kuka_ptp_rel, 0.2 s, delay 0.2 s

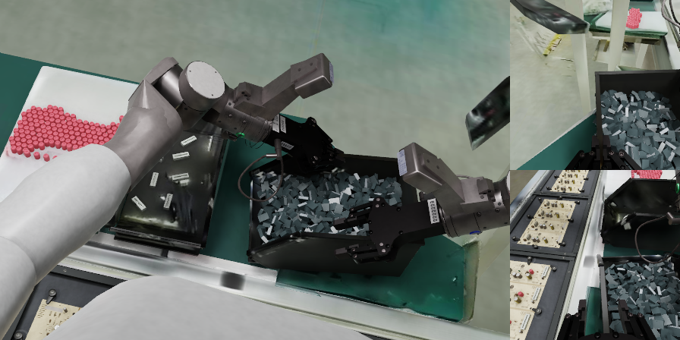R joints 68 45 -80 -65 45 -5 74, 464 -116 114, -13 81 -57, 99 14 -2, 39. L joints -63 3 54 -30 -23 6 -58, 608 -93 107, 15 -87 -47, -99 -17 0, 4. Camera -4 1 855, 60 3 -80, 19 -98 10

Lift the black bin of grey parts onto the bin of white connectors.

R: PTP_REL {A1 -0.85, A2 4.73, A3 -0.56, A4 -7.53, A5 2.79, A6 4.64, A7 -9.77}
R: GRIP(40.0)
L: PTP_REL {A1 1.38, A2 1.82, A3 -0.35, A4 -4.48, A5 -0.28, A6 2.85, A7 2.38}
L: GRIP(0.0)
